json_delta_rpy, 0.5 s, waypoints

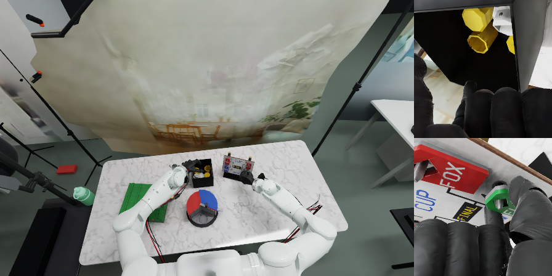R 553 -298 124, 65 -28 -70, -40 -92 -1, 26, tips 5 -117 200, 3 -157 198, -9 -122 125, 3 -126 100, 12 -120 79. L 596 11 164, -5 -80 -60, 93 19 -33, 61, tips -40 102 222, -32 174 205, -22 124 120, -8 125 110, 5 126 101. Camera -46 -7 1296, 62 -4 -78, -10 -99 -3

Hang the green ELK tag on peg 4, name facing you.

{"right": {"position": {"x": 3.2, "y": -2.0, "z": -1.7}, "rotation": {"roll": 0.0, "pitch": 0.1, "yaw": 0.0}, "grip": 0.14, "index": {"index_x": -0.1, "index_y": -0.2, "index_z": 0.1}}, "left": {"position": {"x": 0.1, "y": 0.2, "z": 0.1}, "grip": 0.69, "middle": {"middle_x": -0.1, "middle_y": 0.0, "middle_z": 0.0}}}
